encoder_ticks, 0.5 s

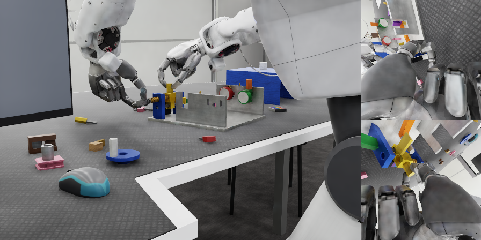R joints 75 -33 -5 84 -81 -2 -17, 487 22 96, -5 50 -87, -100 -9 0, 14, tips -48 -85 193, -47 -107 193, -28 -79 94, -8 -80 88, 11 -86 81. L joints 104 -17 -67 53 -19 31 7, 474 141 65, -66 -41 -63, 66 10 -75, 12, tips -45 88 187, -46 112 189, -26 85 90, -5 87 85, 13 92 75. Camera -397 926 251, 67 -72 -20, -73 -68 0
2903,1676,1995,3006,1126,2021,1855,14,-48,-85,193,-47,-107,193,-28,-79,94,-8,-80,88,11,-86,81,3230,1852,1285,2650,1830,2401,2133,12,-45,88,187,-46,112,189,-26,85,90,-5,87,85,13,92,75

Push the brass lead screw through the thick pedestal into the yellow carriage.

2903,1676,1995,3006,1126,2021,1855,2,-48,-85,193,-47,-107,193,-28,-79,94,-8,-80,88,11,-86,81,3228,1859,1289,2648,1836,2400,2125,0,-45,88,187,-46,112,189,-26,85,90,-5,87,85,13,92,75
